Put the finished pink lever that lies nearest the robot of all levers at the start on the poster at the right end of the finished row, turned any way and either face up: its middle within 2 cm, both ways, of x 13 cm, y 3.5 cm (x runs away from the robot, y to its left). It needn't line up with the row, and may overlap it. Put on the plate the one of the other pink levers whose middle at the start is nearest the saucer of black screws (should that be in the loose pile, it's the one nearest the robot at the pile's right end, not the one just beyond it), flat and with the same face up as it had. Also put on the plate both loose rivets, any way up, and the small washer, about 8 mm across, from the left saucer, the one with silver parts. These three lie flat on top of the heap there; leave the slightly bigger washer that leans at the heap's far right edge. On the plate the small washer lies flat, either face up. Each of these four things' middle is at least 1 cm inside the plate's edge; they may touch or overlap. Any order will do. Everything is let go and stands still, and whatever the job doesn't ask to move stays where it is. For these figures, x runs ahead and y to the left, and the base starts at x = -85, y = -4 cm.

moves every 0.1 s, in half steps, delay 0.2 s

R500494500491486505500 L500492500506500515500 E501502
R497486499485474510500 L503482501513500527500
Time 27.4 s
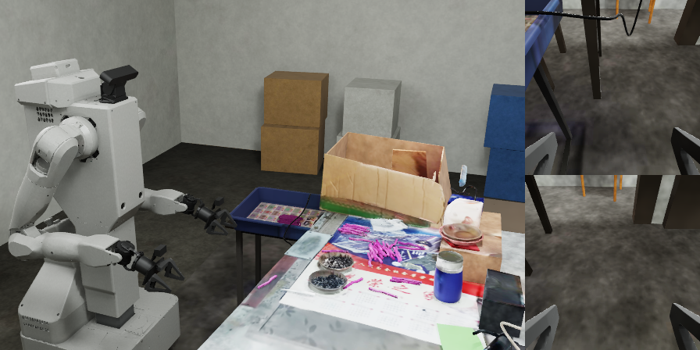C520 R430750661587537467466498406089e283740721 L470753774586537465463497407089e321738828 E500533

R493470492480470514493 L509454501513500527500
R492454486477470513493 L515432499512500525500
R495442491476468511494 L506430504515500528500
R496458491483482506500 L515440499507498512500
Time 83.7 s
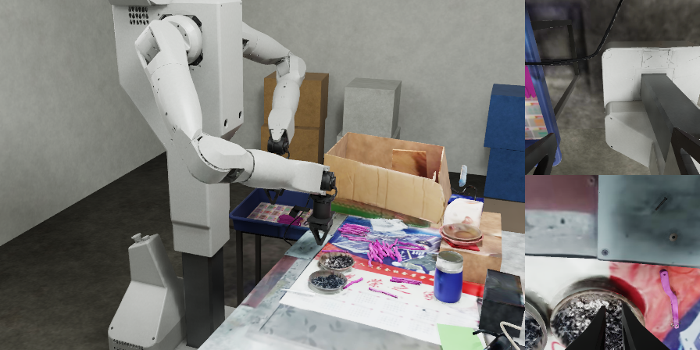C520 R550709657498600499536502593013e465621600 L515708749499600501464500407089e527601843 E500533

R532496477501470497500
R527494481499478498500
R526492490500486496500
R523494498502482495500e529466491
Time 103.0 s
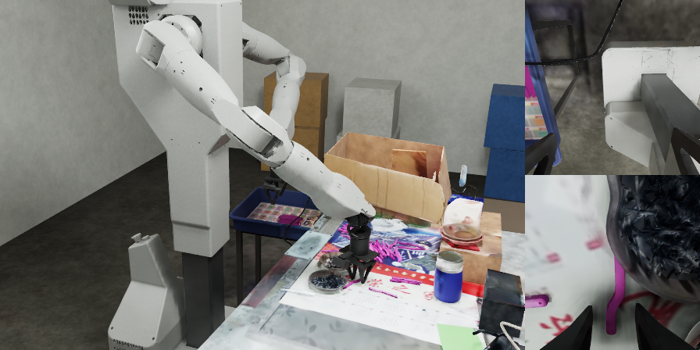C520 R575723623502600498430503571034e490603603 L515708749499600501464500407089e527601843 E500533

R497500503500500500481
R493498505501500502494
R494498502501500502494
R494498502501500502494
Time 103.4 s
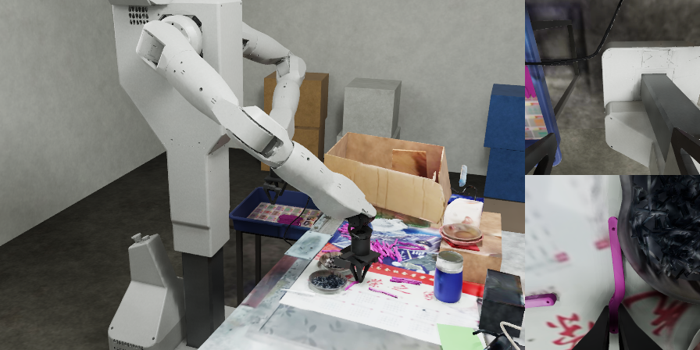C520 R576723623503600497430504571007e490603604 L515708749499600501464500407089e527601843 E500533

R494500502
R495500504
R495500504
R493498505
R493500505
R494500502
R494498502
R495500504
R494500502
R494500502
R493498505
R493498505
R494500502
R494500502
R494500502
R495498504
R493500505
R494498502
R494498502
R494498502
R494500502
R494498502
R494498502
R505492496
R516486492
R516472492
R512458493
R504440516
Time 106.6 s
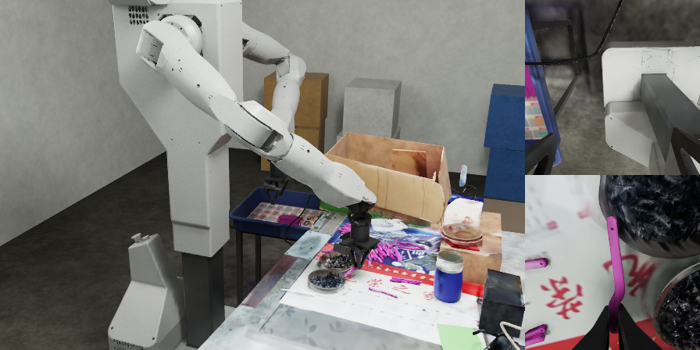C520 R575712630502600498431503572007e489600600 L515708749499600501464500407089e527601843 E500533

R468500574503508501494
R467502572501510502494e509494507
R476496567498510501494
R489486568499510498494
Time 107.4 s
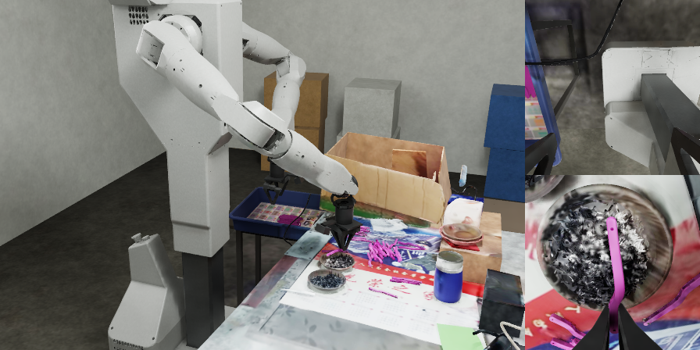C520 R567712657503600498445503583007e492600603 L515708749499600501464500407089e528601843 E500533

R476504573501514502494
R477504575500514500494
R476504578502512499494
R473506576503512501494
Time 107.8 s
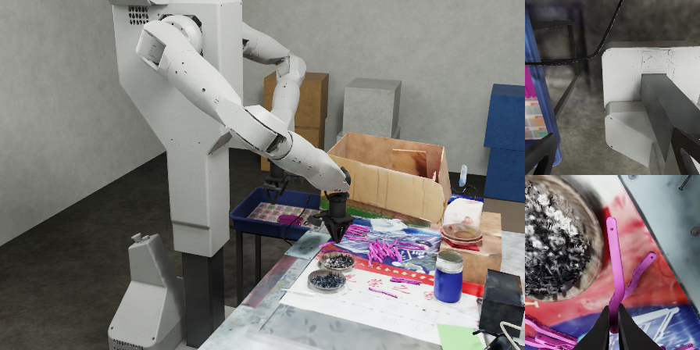C520 R563713669502600497453504588007e493604607 L515708749499600501464500407089e528601843 E500533

R475506574503512501494e483550534
R480504572502510499494e484548536
R475508565501508502494
R480506544
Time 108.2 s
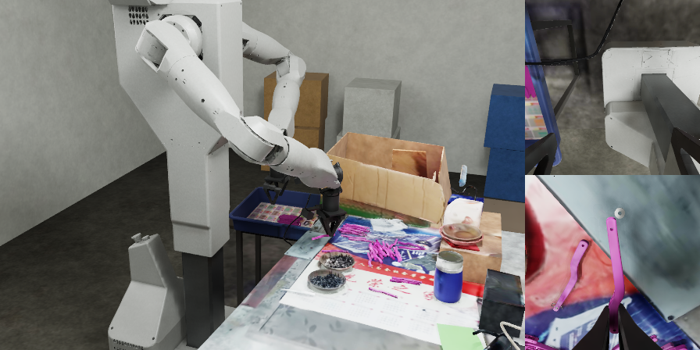C520 R559714685503600498462503593007e491613614 L515708749499600501464500407089e528601843 E500533

R492512529500504500494
R502516516499506498494
R502518512499506498494
R498518511500506500494
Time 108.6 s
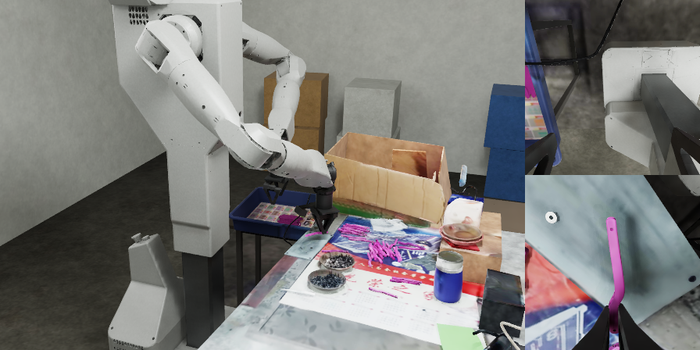C520 R555717692501600498464502593007e490618618 L515708749499600501464500407089e528601843 E500533

R500512511e490518514
R501504504e491512510
R501506497
R500510496
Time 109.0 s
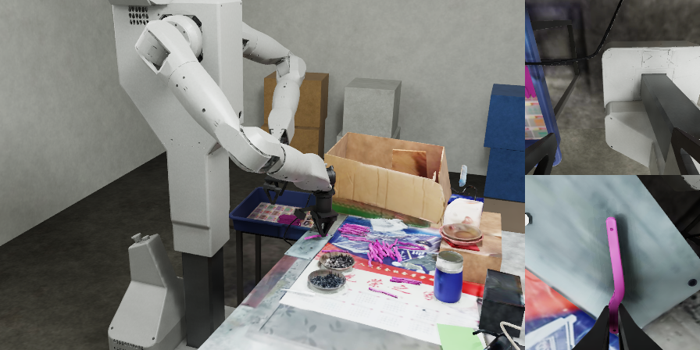C520 R555721695501600499468501595007e489621621 L515708749499600501464500407089e528601843 E500533

R505510496
R502510499499502498494
R502506499
R500506500500502500514
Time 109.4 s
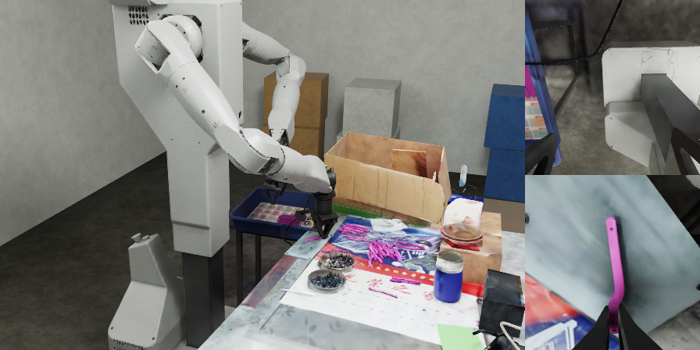C520 R555722694502600498468503595007e489622622 L515708749499600501464500407089e528601843 E500533

R500504500500502500512
R501504497500502500509
R503504492
R503504492
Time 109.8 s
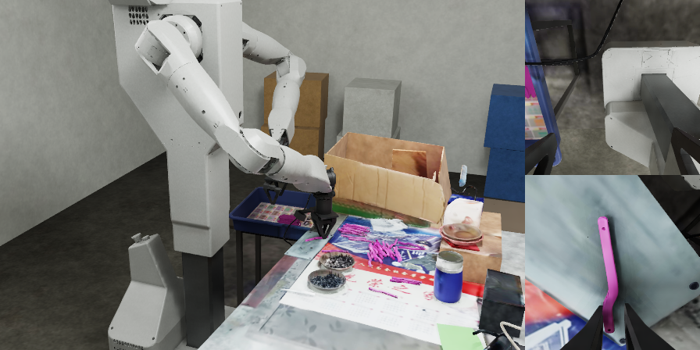C520 R555722695501600499468502595017e489622622 L515708749499600501464500407089e528601843 E500533

R503504490
R503504490
R503504492
R503504492
R503504492
R502480493
R501458491
R493432494499500498512
R491418488499500498512
R491426482497500499533
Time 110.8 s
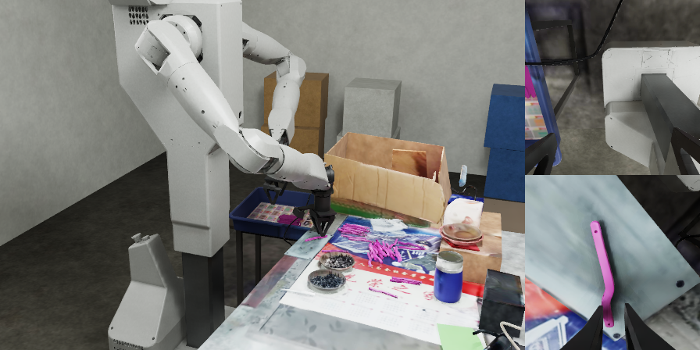C520 R553717697501600499468501595022e488621620 L515708749499600501464500407089e528601843 E500533

R487442482497500499528
R487462488499500498522
R490474491499500498509
R496486491
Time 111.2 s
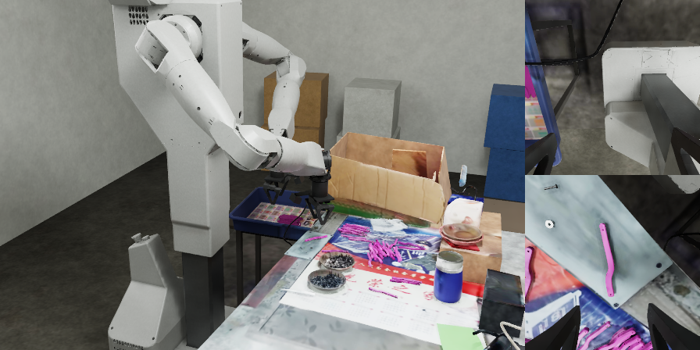C520 R550705696501600499467502595058e487618615 L515708749499600501464500407089e528601843 E500533

R503490490
R504492494
R506494493
R506494493
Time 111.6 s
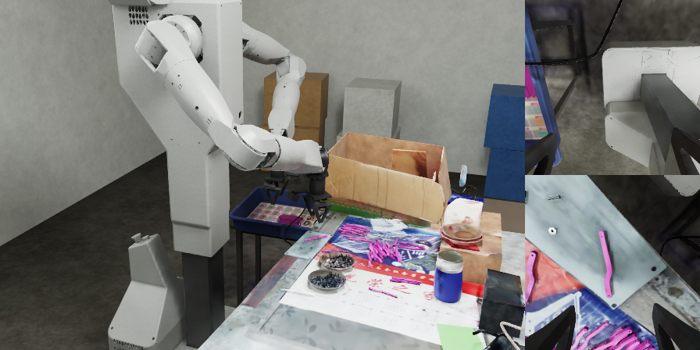C520 R549704695501600498467502595061e486617613 L515708749499600501464500407089e528601843 E500533

R505494492
R506494493
R506494493
R505494492
R506494493
R506494493
R506494493
R506494493
R505494492
R504494494
R502494495
R503496497
R503496497
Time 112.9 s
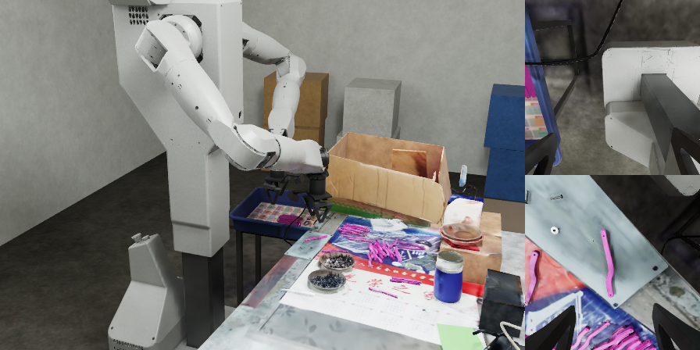C520 R549704695502600498468502595061e486617613 L515708749499600501464500407089e528601843 E500533

R503496497
R501494497
R501496497
R503496497
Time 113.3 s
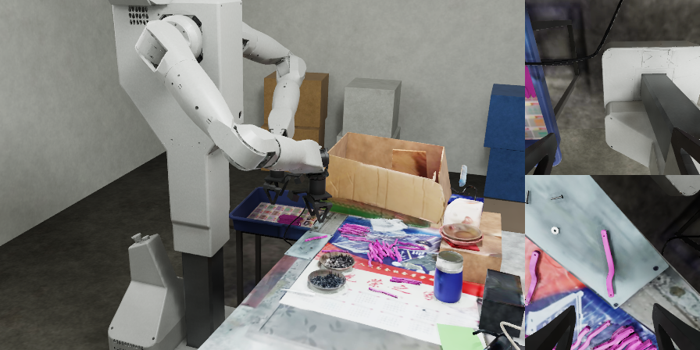C520 R549704695502600498468503595061e486617613 L515708749499600501464500407089e528601843 E500533

R501496497
R502496499
R502496499
R501496497
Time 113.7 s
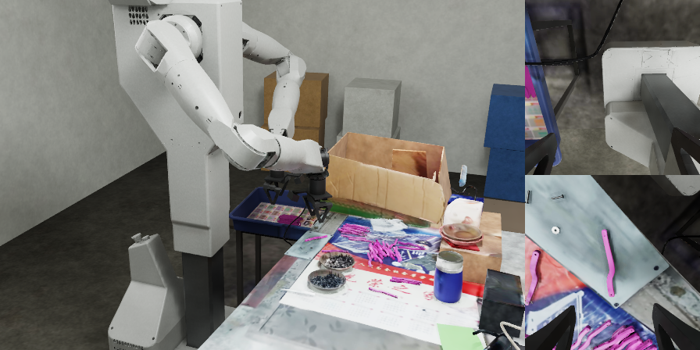C520 R549704695502600498468503595061e486617613 L515708749499600501464500407089e528601843 E500533

R501496497
R502496499
R501496497
R502496499
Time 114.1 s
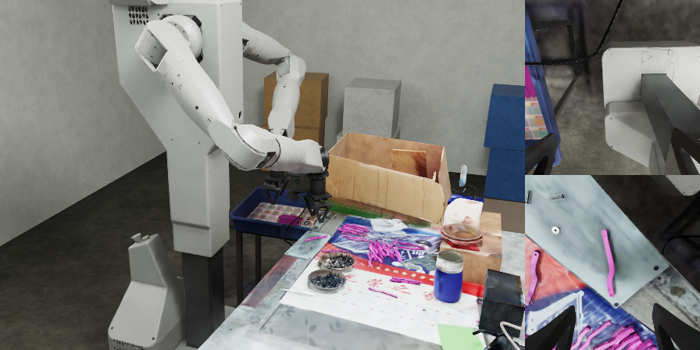C520 R549704695502600498468503595061e486617613 L515708749499600501464500407089e528601843 E500533

R502496499
R501496497
R502496499
R502496499
R502496499
done
